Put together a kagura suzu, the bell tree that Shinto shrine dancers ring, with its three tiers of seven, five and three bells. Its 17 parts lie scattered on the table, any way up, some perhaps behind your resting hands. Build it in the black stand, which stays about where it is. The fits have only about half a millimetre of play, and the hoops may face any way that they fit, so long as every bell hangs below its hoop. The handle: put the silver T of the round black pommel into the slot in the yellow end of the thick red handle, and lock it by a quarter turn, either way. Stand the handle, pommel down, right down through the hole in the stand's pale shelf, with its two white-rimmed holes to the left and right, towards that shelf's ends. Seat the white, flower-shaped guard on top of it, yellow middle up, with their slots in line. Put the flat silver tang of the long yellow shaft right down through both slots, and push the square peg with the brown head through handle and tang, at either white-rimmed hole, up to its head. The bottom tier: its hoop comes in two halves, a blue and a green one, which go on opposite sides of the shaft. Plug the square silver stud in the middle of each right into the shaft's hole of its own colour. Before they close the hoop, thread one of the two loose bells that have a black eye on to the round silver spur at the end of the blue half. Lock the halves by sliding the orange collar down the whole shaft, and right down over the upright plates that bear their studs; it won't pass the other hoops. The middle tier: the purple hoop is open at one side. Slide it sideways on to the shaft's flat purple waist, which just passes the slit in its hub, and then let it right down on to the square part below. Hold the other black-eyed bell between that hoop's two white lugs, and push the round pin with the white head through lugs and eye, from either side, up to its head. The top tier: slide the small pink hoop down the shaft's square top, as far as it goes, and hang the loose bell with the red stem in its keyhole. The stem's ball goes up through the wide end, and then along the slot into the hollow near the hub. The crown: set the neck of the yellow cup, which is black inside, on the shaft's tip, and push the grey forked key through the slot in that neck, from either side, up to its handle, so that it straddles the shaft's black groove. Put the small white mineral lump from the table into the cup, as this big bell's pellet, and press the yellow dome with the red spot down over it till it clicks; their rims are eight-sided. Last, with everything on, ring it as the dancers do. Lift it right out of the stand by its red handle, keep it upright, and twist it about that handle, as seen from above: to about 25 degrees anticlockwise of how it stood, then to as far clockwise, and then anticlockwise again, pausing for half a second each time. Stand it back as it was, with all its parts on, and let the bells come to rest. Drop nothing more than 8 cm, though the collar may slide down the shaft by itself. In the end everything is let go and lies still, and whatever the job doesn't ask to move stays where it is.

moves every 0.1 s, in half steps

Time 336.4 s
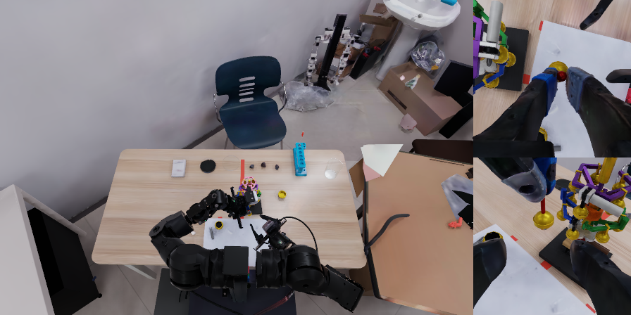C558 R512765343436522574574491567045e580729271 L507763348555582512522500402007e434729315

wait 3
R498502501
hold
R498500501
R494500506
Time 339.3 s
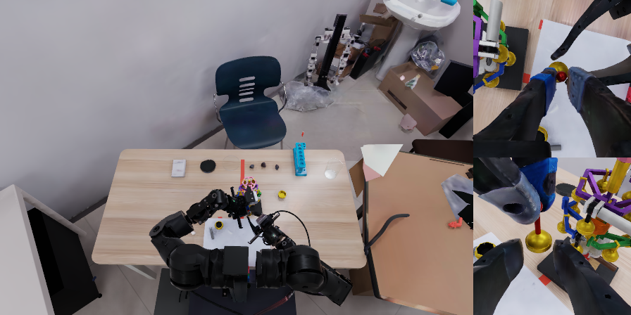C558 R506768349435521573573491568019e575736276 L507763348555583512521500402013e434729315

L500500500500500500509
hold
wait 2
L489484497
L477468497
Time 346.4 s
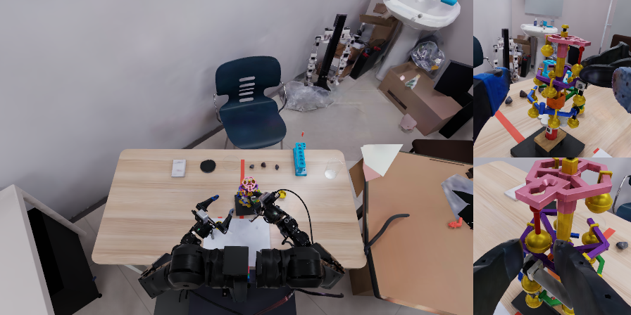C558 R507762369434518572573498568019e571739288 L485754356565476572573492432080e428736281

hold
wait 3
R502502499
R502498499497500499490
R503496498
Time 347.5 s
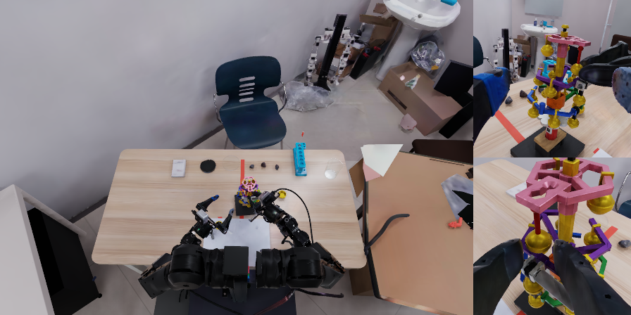C558 R507761368433520572573500568019e571739288 L485754356565476572573492432080e428736281

R504492500
R504496500
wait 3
R503498501
R502498503
R502498503503500501490
R502498503
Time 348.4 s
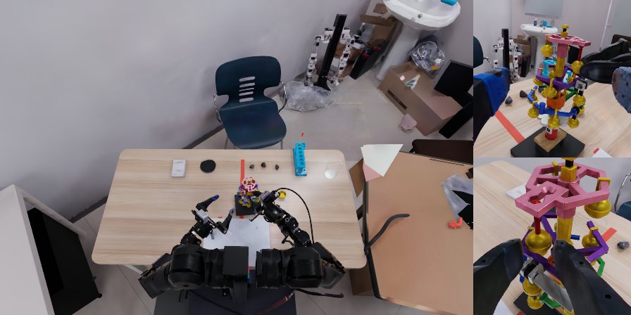C558 R507760369433519572573499568019e572739288 L485754356565476572573492432080e428736281

R502498503
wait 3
R501496502
R498492501
R499490498
R500490500
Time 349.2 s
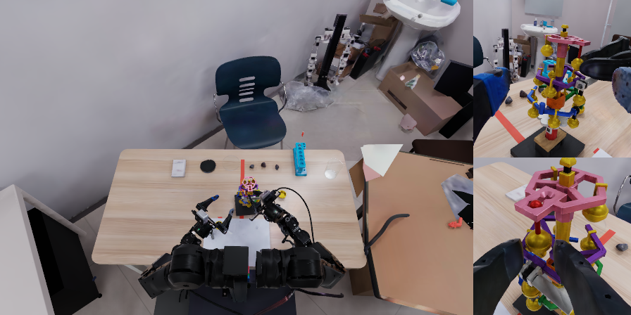C558 R507759369433518572573499568019e572739288 L485754356565476572573492432080e428736281

R500490500
R499492498
R500492500
R500496500
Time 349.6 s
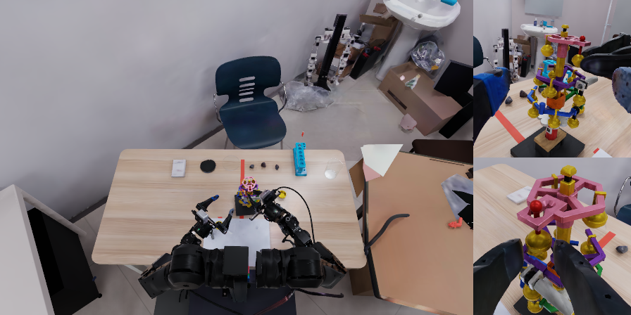C558 R507758369433518572573499569019e572738288 L485754356565476572573492432080e428736281

hold
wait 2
R499498503497500499490
R499500505496500498490
R498498508496500498490
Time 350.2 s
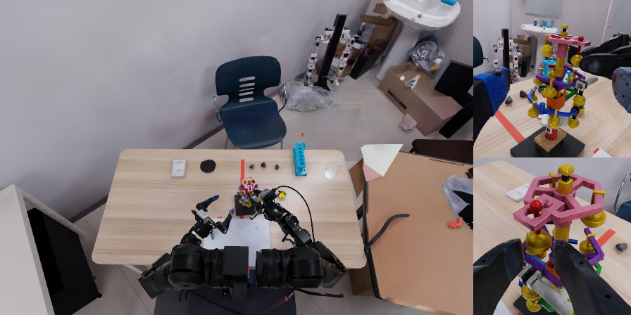C558 R507758369433521571573500568019e572738289 L485754356565476572573492432080e428736281

R498496508
R498496508496500500490
R498498508
R499496510496500500490
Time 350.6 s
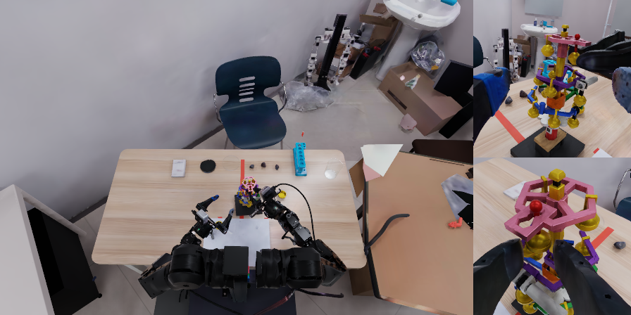C558 R508758371434523571573501568019e572738290 L485754356565476572573492432080e428736281

R498498508
R496498509
R493500509
R493502509
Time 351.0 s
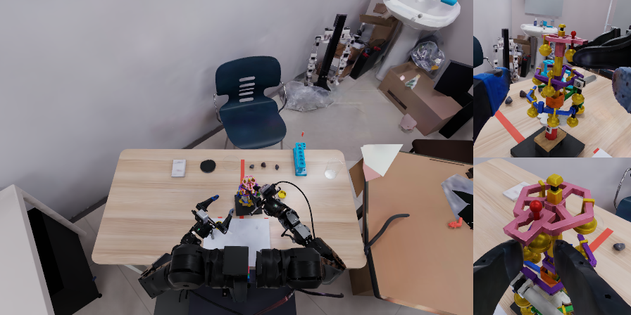C558 R508757373434523571573501568019e572738291 L485754356565476572573492432080e428736281

R493504509
R496504505
R497504502
R496502500
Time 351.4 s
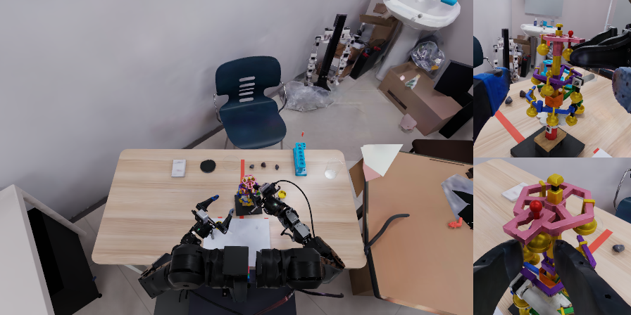C558 R508757374434523571573501568019e571738292 L485754356565476572573492432080e428736281

R496502500
hold
hold
hold
hold
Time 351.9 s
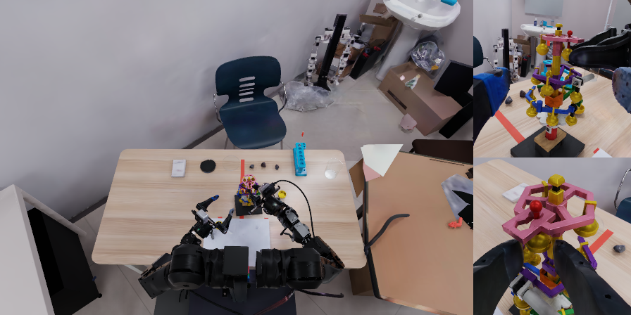C558 R507757374434523571573502568019e571739292 L485754356565476572573492432080e428736281

hold
R502504499
R501508497
R501510497497500499490
R500510496
R500508496
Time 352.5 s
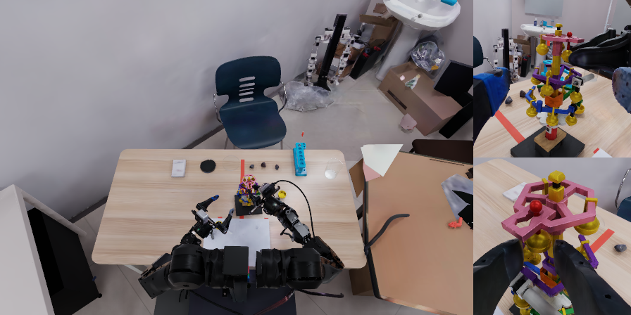C558 R507758374433523571573502568019e571739292 L485754356565476572573492432080e428736281

R501508497
R501506497
R499504498
R499504498
R499504498
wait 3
R501498502500500500514
R499496503
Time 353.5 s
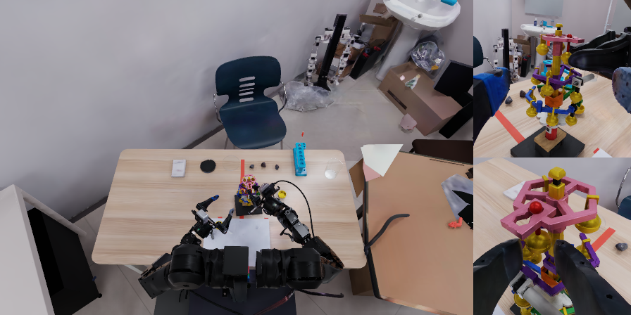C558 R507758374433524571573502568025e571739292 L485754356565476572573492432080e428736281

R499498503502500499519
R500498500502500499509
R500498500500500500505
hold
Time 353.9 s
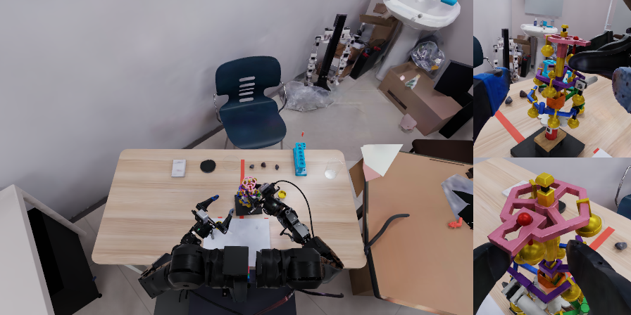C558 R507759374434524571574502568039e571739292 L485754356565476572573492432080e427735281

hold
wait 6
R512498488 L485474498496500500500
R525494476 L469450495492502502500
R533492466 L463434492492504502500
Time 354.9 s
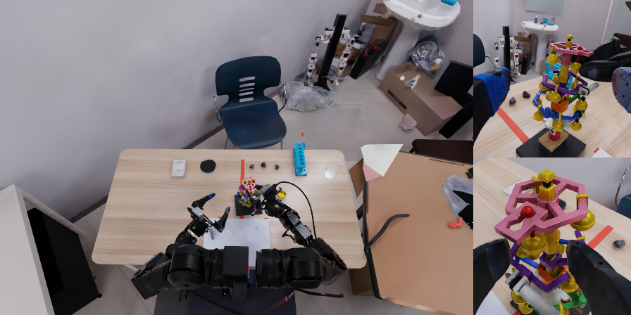C558 R509758371434524571573502568039e573738290 L481748357565479573573490432080e423730280

R522496475498500501524 L467436492492506502500
R509498483498500501524 L470436492492504502500
R502498487500500500514 L468436493492504502500
R501498490 L483462491495504503500
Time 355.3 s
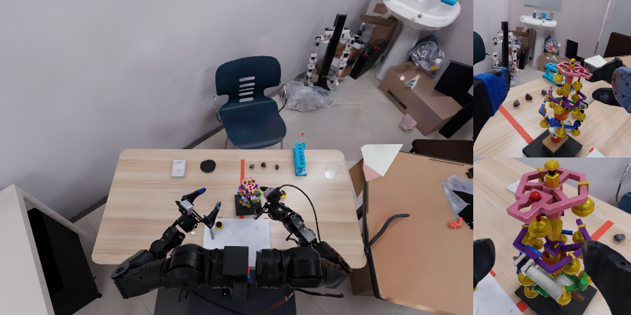C558 R511757368433525570573503568062e575736287 L474736356567483572572489431080e414717279

R489508469498494497500 L497488495
R477514446496488493500 L504502495
R477516446496488493500 L502502496
R474518445496486493500 L501502497
